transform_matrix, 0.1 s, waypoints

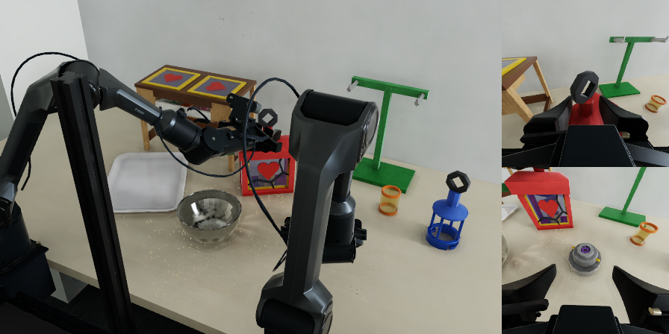R 319 -232 50, 77 34 -55, 40 -92 -1, 98. L 465 -43 160, 94 -20 -27, -21 -98 -2, 47. Camera -442 -448 706, 75 37 -54, 44 -90 0
right matrix: 0.505 0.398 0.766 0.319 0.211 -0.917 0.337 -0.232 0.837 -0.008 -0.547 0.050; gripper: 0.098
left matrix: 0.263 -0.210 0.942 0.465 -0.075 -0.978 -0.197 -0.043 0.962 -0.019 -0.272 0.160; gripper: 0.047

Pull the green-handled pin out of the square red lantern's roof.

right matrix: 0.509 0.386 0.769 0.319 0.206 -0.923 0.326 -0.232 0.835 -0.008 -0.549 0.050; gripper: 0.099
left matrix: 0.264 -0.210 0.942 0.465 -0.072 -0.978 -0.197 -0.043 0.962 -0.016 -0.273 0.160; gripper: 0.000
